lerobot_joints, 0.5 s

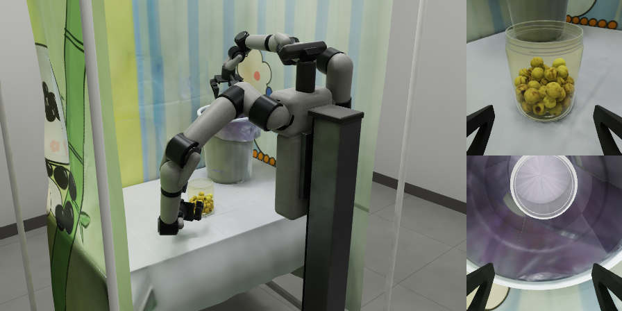R joints -97 8 -98 -19 -5 -65 -53, 566 -165 361, 20 -7 -98, 34 94 0, 89. L joints -20 68 -74 -79 48 -61 -31, 319 211 73, 49 -86 -17, -87 -49 0, 90. Camera -1056 1177 870, 72 -61 -34, -65 -76 0
{"right_j1.pos": -97.4, "right_j2.pos": 8.2, "right_j3.pos": -98.0, "right_j4.pos": -19.4, "right_j5.pos": -5.1, "right_j6.pos": -65.0, "right_j7.pos": -52.7, "right_grip.pos": 98, "left_j1.pos": -19.5, "left_j2.pos": 68.0, "left_j3.pos": -74.0, "left_j4.pos": -79.0, "left_j5.pos": 47.8, "left_j6.pos": -61.4, "left_j7.pos": -31.2, "left_grip.pos": 100}

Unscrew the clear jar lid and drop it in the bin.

{"right_j1.pos": -98.9, "right_j2.pos": 9.0, "right_j3.pos": -98.8, "right_j4.pos": -21.1, "right_j5.pos": -2.5, "right_j6.pos": -64.7, "right_j7.pos": -54.3, "right_grip.pos": 100, "left_j1.pos": -19.5, "left_j2.pos": 68.0, "left_j3.pos": -74.0, "left_j4.pos": -79.0, "left_j5.pos": 47.8, "left_j6.pos": -61.4, "left_j7.pos": -31.2, "left_grip.pos": 100}
